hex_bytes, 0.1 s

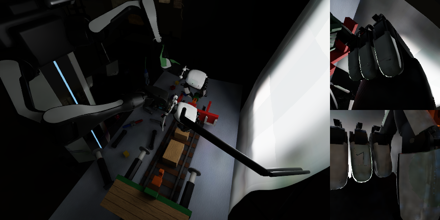R 93 566 453, 29 71 64, -91 0 41, 0, tips 39 80 63, 39 56 67, 23 74 8, 39 72 -5, 53 72 -17. L 172 561 628, 10 91 -40, 92 -24 -31, 27, tips 31 -99 71, 31 -46 74, 20 -74 9, 32 -73 -5, 47 -73 -20. Camera 679, 0 73 68, 100 0 0

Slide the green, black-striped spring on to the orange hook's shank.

800800800800800800FFF8008008008008008008008008008008008008008008007CC7F681A800800800FFF800800800800800800800800800800800800800800800
